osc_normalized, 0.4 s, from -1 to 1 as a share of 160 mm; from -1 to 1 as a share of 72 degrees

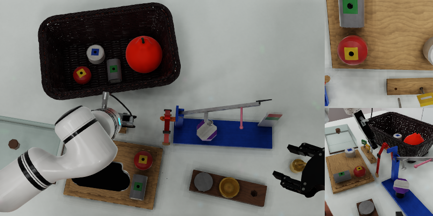R 249 -188 172, 39 66 -64, 86 -52 0, 51. L 361 138 80, 35 -5 -93, 13 99 0, 23. Camera 93 41 1025, 29 0 -96, 1 -100 0

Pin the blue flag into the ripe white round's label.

[0.000, 0.000, 0.000, 0.000, 0.000, 0.000, -0.66, 0.098, 0.190, 0.339, 0.001, -0.014, 0.025, 1.00]
